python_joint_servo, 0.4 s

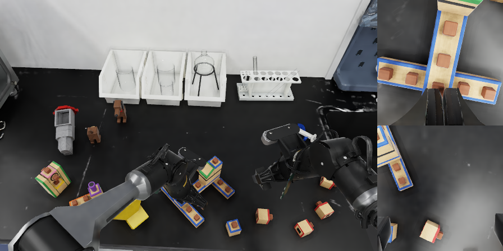R joints 16 92 -76 5 57 -9, 356 -174 185, 39 16 -91, 42 -91 2, 87. L joints -35 112 -81 -1 55 -1, 336 58 69, 17 -11 -98, -56 -83 0, 0. Camera -1 24 766, 65 3 -76, 5 -100 0
right.servo_j([0.284, 1.599, -1.321, 0.086, 0.993, -0.158])
right.gripper.move(0.087)
left.servo_j([-0.619, 1.950, -1.413, -0.023, 0.953, -0.014])
left.gripper.move(0.000)

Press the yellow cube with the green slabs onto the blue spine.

right.gripper.move(0.088)
left.servo_j([-0.614, 1.958, -1.388, -0.024, 0.921, -0.006])
